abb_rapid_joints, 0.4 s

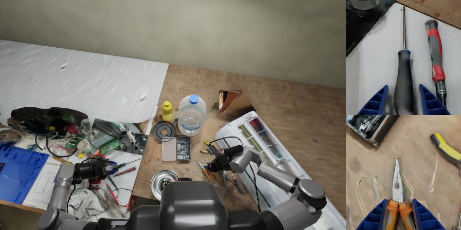R joints -36 -77 50 -117 -82 49 -80, 319 -185 49, 15 43 -89, 56 -78 -28, 32. L joints -11 65 -17 -62 -57 -70 17, 336 362 15, 25 -69 -67, -94 -34 0, 38. Camera 50 13 1150, 49 -1 -87, -3 -100 -1
T_ROB_R: MoveAbsJ [-35.9,-77.5,50.2,-117.3,-81.6,49.3,-80.2], vmax, fine, tool0;
T_ROB_R: g_MoveTo 31.8;
T_ROB_L: MoveAbsJ [-10.7,65.4,-16.8,-62.2,-57.3,-70.3,17.2], vmax, fine, tool0;
T_ROB_L: g_MoveTo 37.9;

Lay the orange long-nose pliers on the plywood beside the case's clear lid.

T_ROB_R: MoveAbsJ [-36.0,-72.4,52.4,-113.9,-77.5,48.8,-79.4], vmax, fine, tool0;
T_ROB_R: g_MoveTo 32.4;
T_ROB_L: MoveAbsJ [-5.8,72.5,-12.5,-68.7,-53.1,-72.0,13.9], vmax, fine, tool0;
T_ROB_L: g_MoveTo 38.7;
